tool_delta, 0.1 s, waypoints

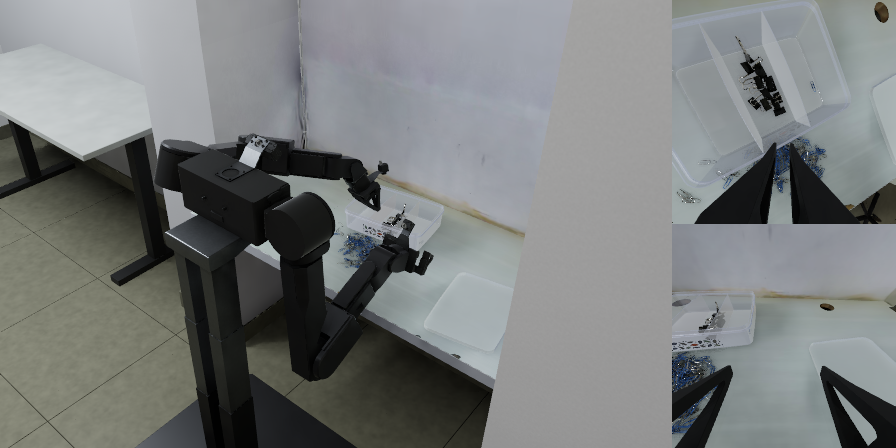R 228 1094 1461, 61 36 71, 76 -1 -65, 99. L 126 1096 1695, 49 87 2, 49 -26 -83, 15. Camera 1214, 0 56 83, 100 0 0

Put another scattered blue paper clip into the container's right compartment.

R500500500500500500499 L491498490499499507500
